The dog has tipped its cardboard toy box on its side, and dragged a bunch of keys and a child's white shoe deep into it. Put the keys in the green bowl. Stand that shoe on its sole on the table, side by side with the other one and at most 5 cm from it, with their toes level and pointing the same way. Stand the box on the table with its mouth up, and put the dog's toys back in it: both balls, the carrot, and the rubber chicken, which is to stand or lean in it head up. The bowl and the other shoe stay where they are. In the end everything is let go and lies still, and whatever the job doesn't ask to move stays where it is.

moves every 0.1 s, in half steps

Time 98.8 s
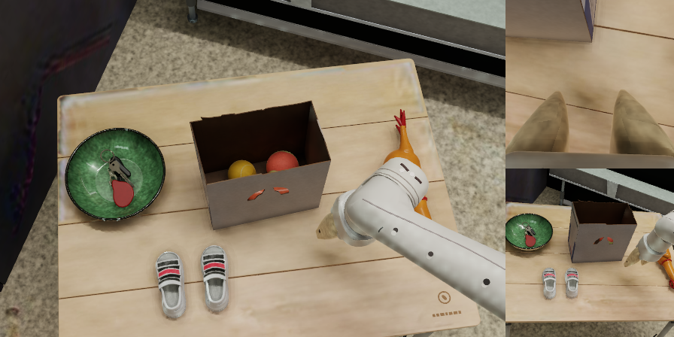C568 R545792340486598515595509530068e603684257

R720494515523502495500e579512379
R706492499521502493500e566510383
R672494486517502495500e548508400
R611498487511502496500e528506435
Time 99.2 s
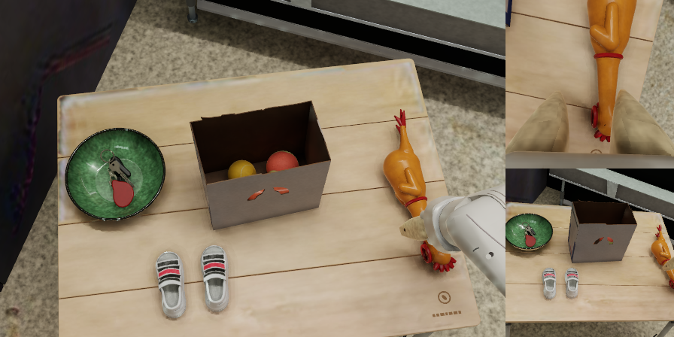C568 R582791340489595529595501532068e615686238

R550500491e512502472
R512500498
hold
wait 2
R502510502
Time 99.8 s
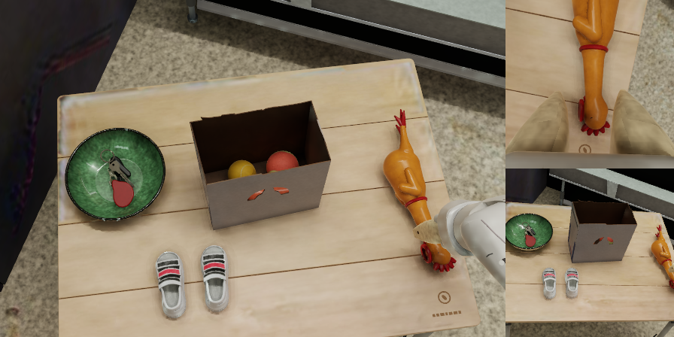C568 R586791340490595530595500531068e616687235

R501522504
R499530506
R499530506
R499528506
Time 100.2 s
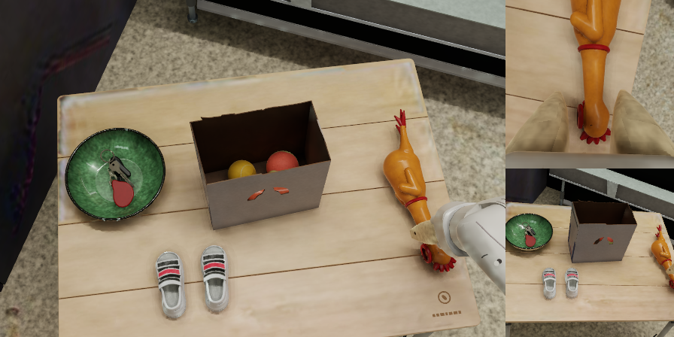C568 R586796341490595530595500531068e616690237

R499526504
R499524504
R499524504
R499522504
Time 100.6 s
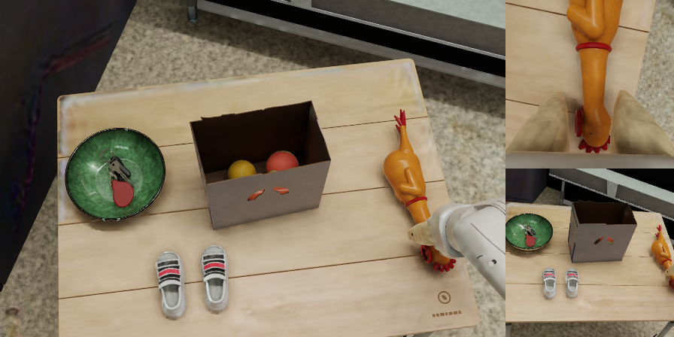C568 R585801342490595530595500531068e617692239

R499518504
R501516504
R501514504
R500514502
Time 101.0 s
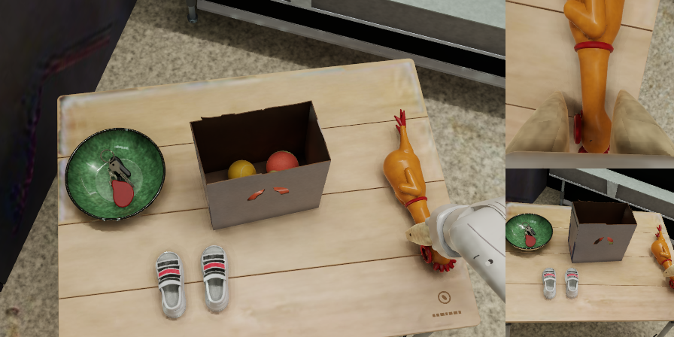C568 R585803342490595530595500531068e617694240

R500512502
R500510500
R500510502
R502510502
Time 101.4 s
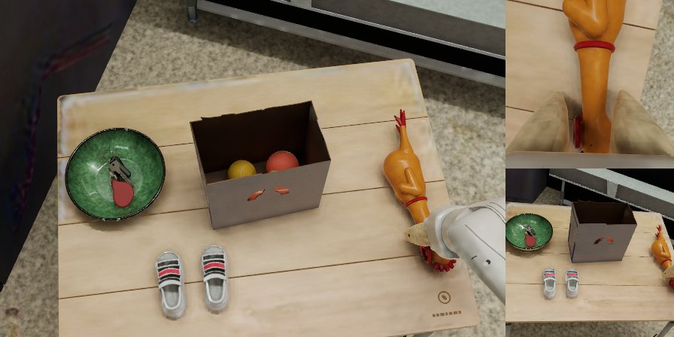C568 R585806343490595530595500531068e617695241

R502510502
R502510502
R500508502
R500506500500502500460
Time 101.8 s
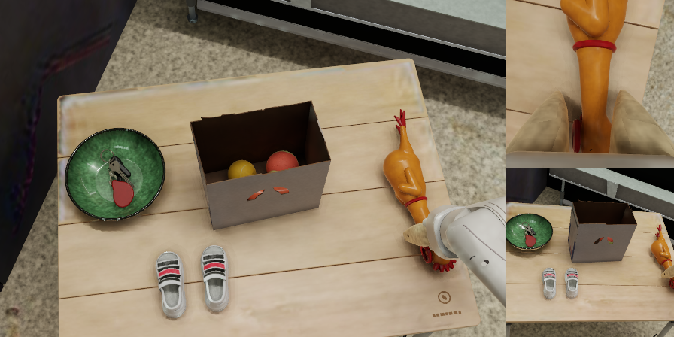C568 R585807343490595530595500531061e617696241

R502502500500502500460
R500502500500500500460
R498502498498500500465
R500502498498500500468
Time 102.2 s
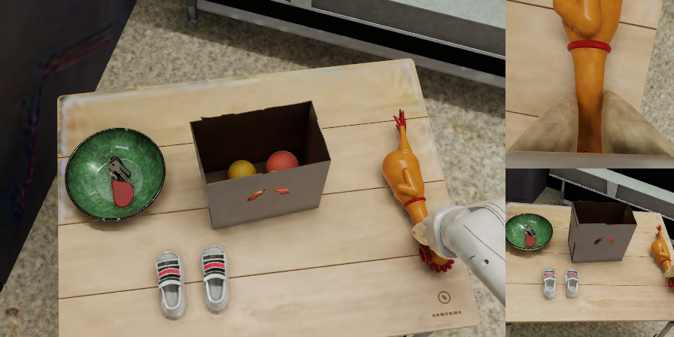C568 R585807343490595530595500530033e617696242

R500502498500500500468
R500500500500500500468
R500490500
R500480500
R500484500
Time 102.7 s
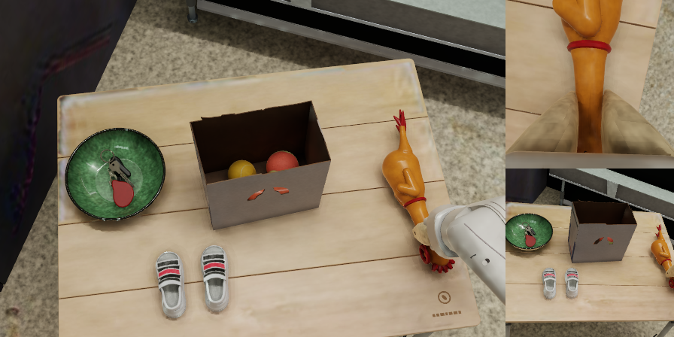C568 R585806343490595529595500530032e617695241

R500490502
R500496500
R500496502
R500496502
R498496502
R500496502
hold
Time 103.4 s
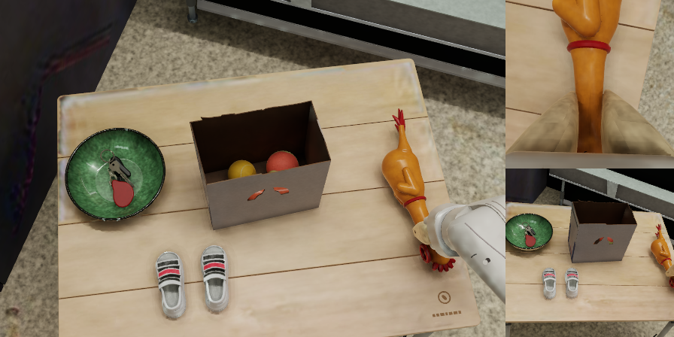C568 R585805343490595530595500530032e617695241

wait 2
R497494504500502502490e498498502
R488482512497510506490e493492509
R474464524496520512490e485484520
R458444538493528517490e477474529
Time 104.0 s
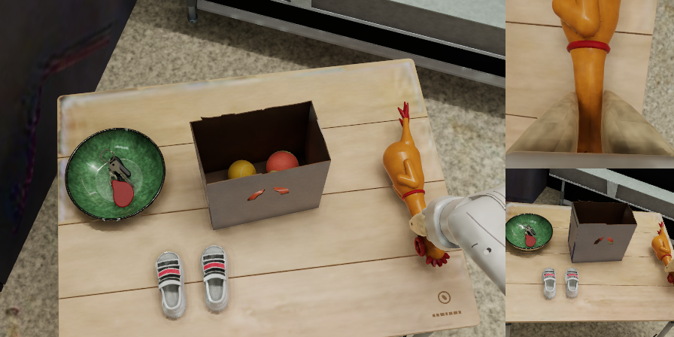C568 R581800346487595528598508519032e615692244

R445424544491534521490e470466536
R430406550488540524490e463462541
R413392553485544530490e457458544
R397376553483544534490e453454545
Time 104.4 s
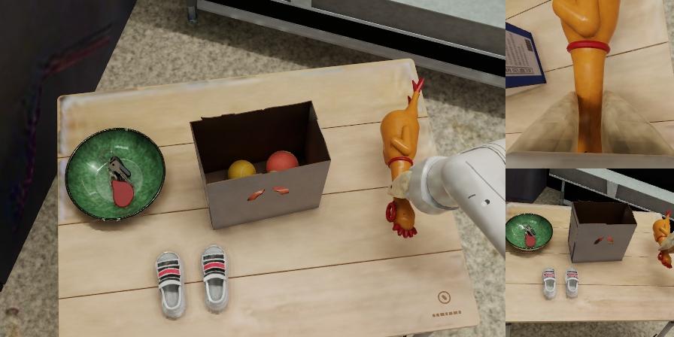C568 R566779355475594524595529486032e608685251

R384364547481542533490e449452545
R372352541478540535490e445450540
R364344532476538537490e444452538
R363340520474534537490e445454532
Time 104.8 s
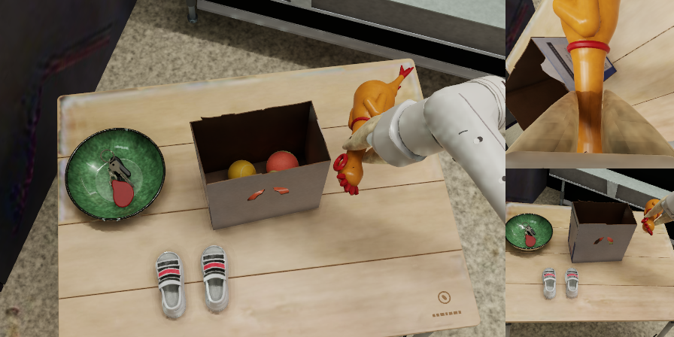C568 R539748362456588518574547452032e597675259

R366340506474528535490e447456528
R375346495475522533490e450460523
R387356487475516529490e453464519
R404374481476512523490e459470516
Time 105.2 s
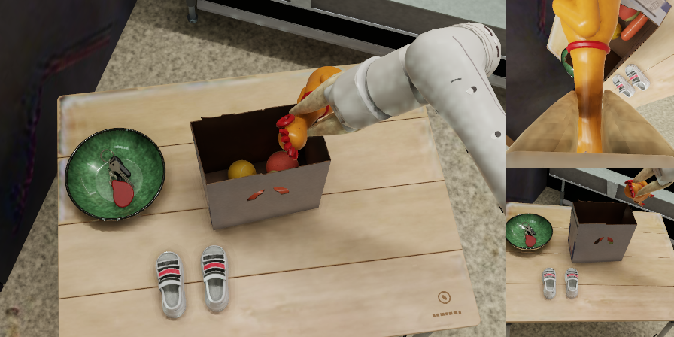C568 R515717359438578509553550432032e588667263

R420396480481508519490e466476513
R442424483486506514490e474482508
R469456489491504507490e485488504
R488484498e493496503
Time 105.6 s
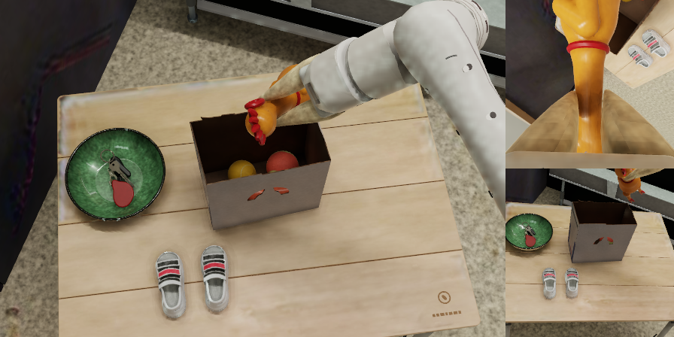C568 R504703356432573505546548425032e583664264

hold
hold
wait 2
R493500503495502503490e497506508
R476490511482506513490e490518527
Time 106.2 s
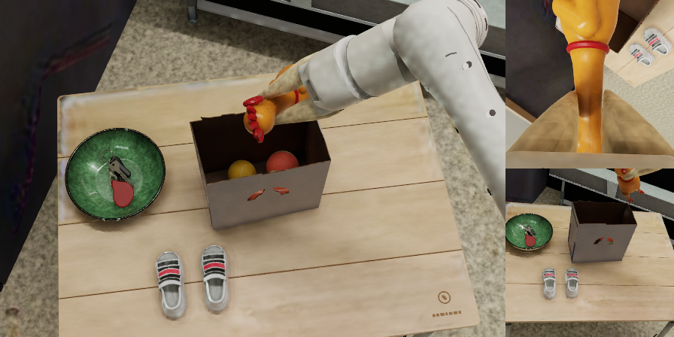C568 R503702357430572503544546423032e582665266

R453478519466512527490e480534552
R435472529452514535490e471550570
R432468532444514538490e464558579
R434470532442512538490e458560579
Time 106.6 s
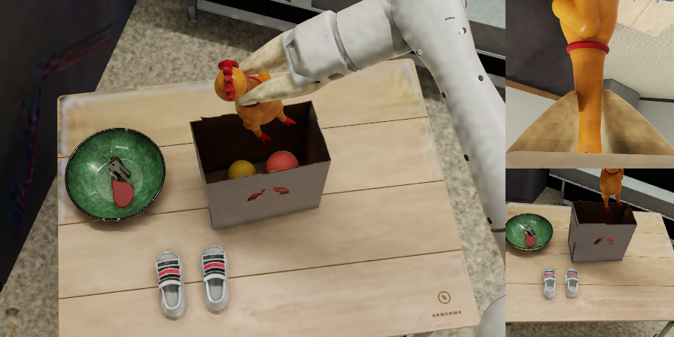C568 R491695362414550489525523406032e577674279

R445474530447506532490e457556568
R460480526458502524490e461548557
R475490518474502512490e474532535
R489498506489500504490e490512513
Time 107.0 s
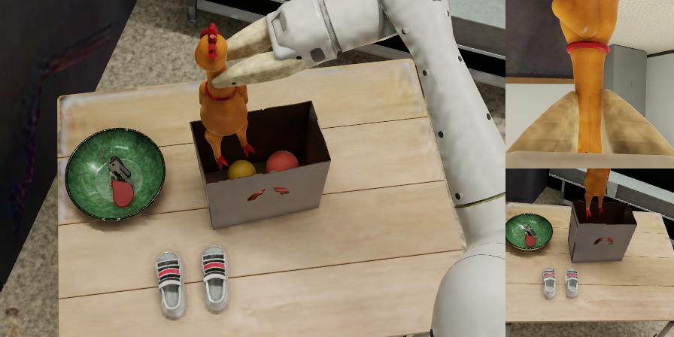C568 R484692366408533481521501402031e570682289

R496498499
hold
hold
hold
R497560506e514522502
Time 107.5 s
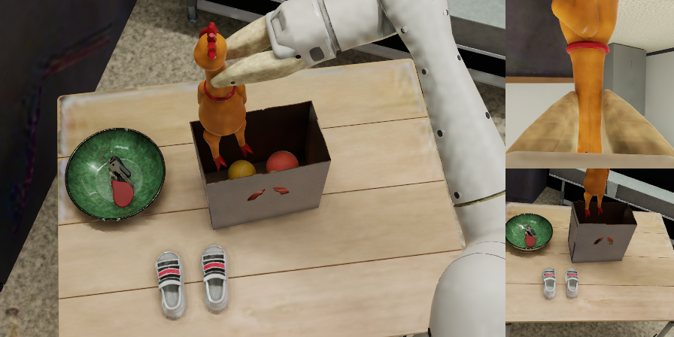C568 R484693367408533481521501402031e571685289

R495686509498502500490e539576510
R493782495496502499490e561622509
R496732475e554608502
R501600482e527552498
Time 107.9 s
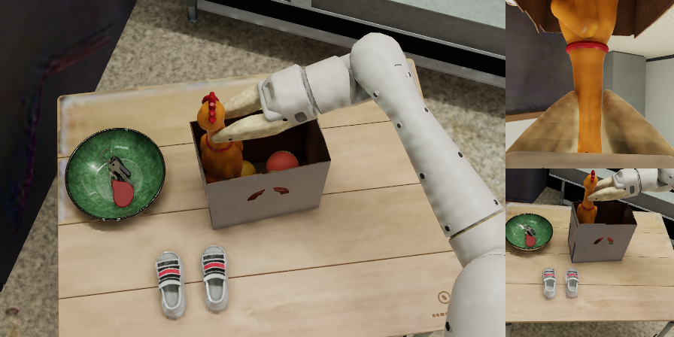C568 R482736365408533480521500402031e579701291

R503514496
R502496502
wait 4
R500508500
R500516500
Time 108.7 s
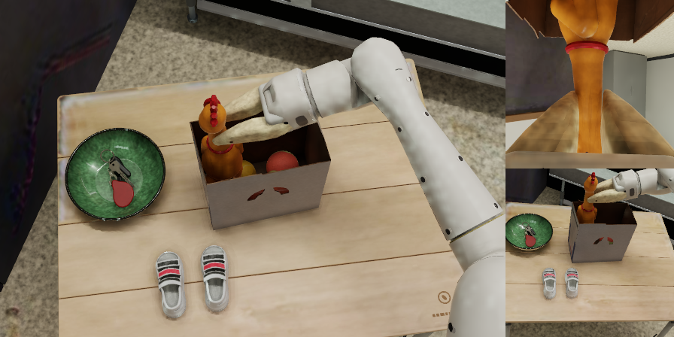C568 R482737365407533481520500402031e580702290

R500520500
R500520498
R500518498
R500516500
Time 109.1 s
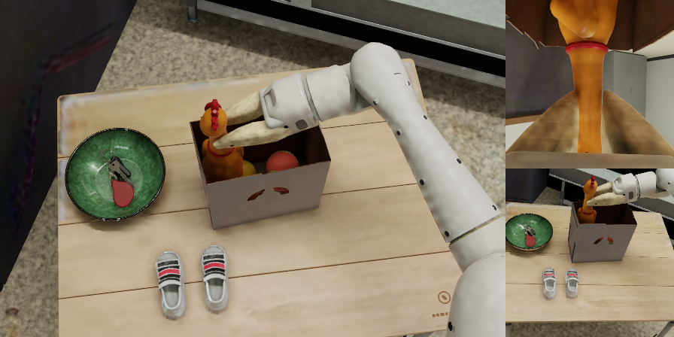C568 R483740365407533481520500402031e580704291

R498514500
R498514500
R498514498
R498514498
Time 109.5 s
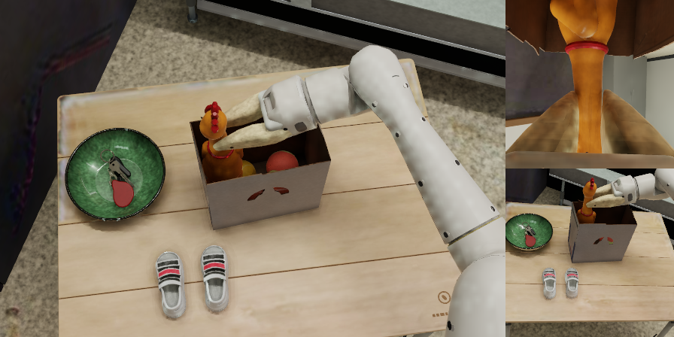C568 R482742365407532481520500402031e580705291

R500514498
R500514500
R500514500
R500514500
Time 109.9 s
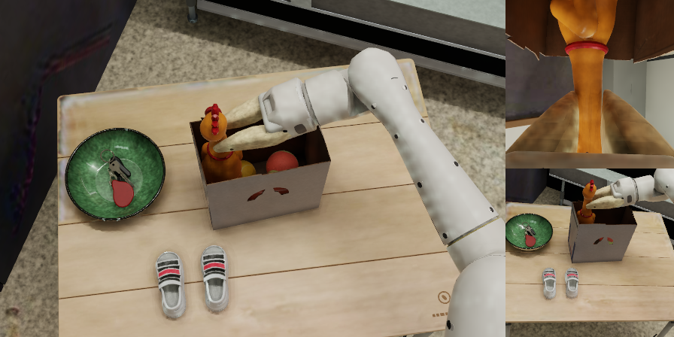C568 R482744365407532481520500402031e580706291

R500514500
R500514498
R500514498
R500514498
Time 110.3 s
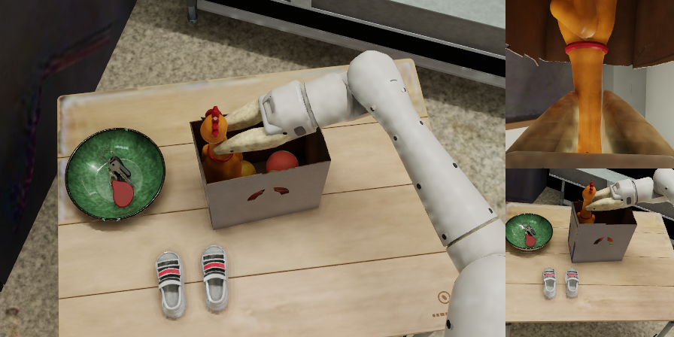C568 R482746365407532481520500402031e580707291

R500510500502500500540
R500506500502498500540
R500502498500498500540
R498502500500500500522
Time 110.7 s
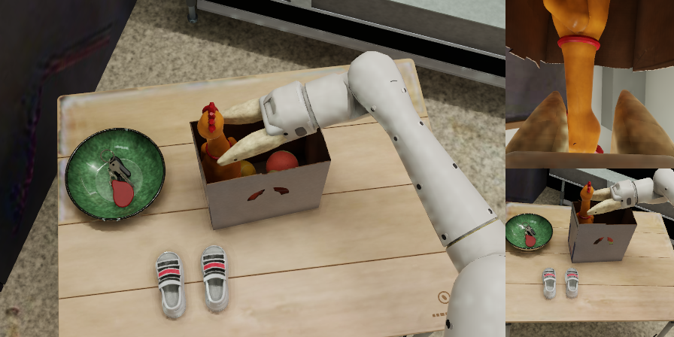C568 R483746365407532481521502402075e580707291

R498504498500500500508
R498504498
hold
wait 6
R529486510e502500498
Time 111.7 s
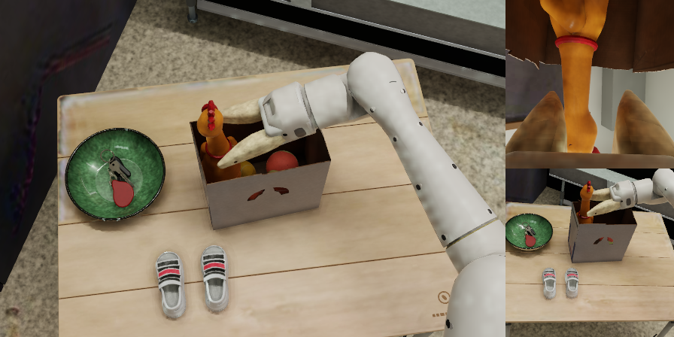C568 R483746365407532480521502402080e580708291

R595456527e507502495
R648434537e511504492
R631448528e511504492
R559478513e505502497
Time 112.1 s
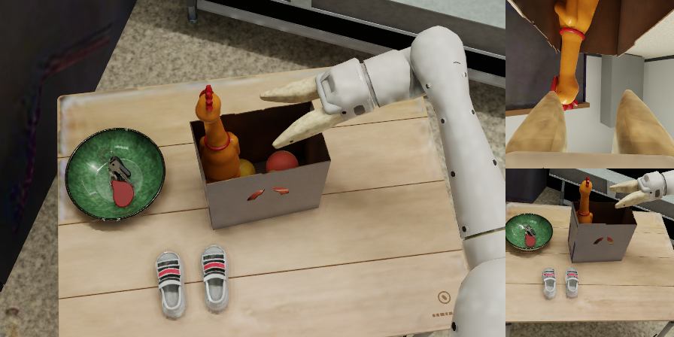C568 R506736370407532481521502402080e582708290

R512496504
hold
hold
hold
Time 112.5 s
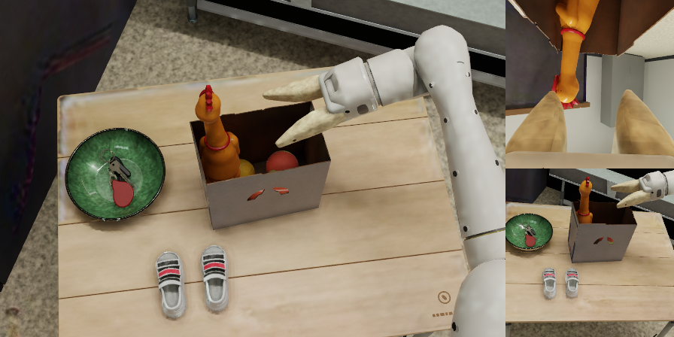C568 R507736370407532481521502402080e582708290

hold
hold
hold
hold
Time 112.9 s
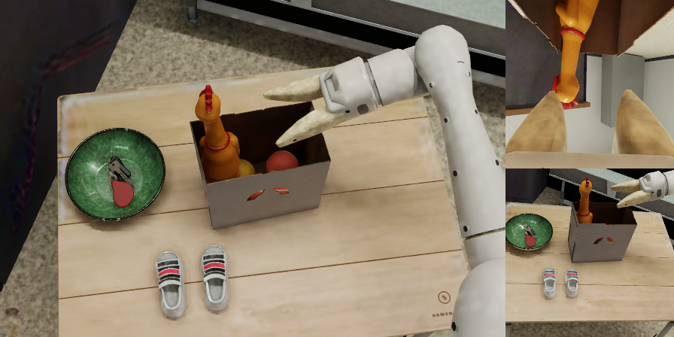C568 R507736370407532481521502402080e582708290

hold
hold
hold
hold
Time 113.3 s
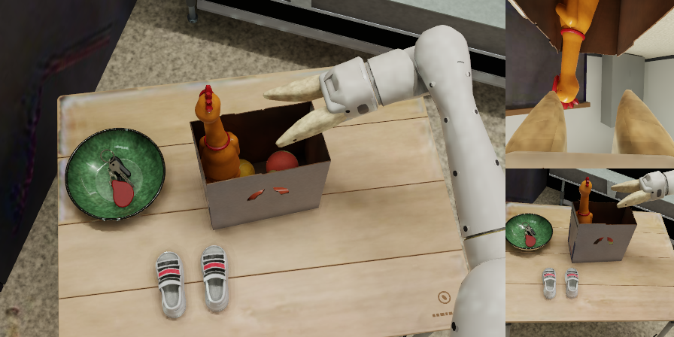C568 R507736370407532481521502402080e582708290

done
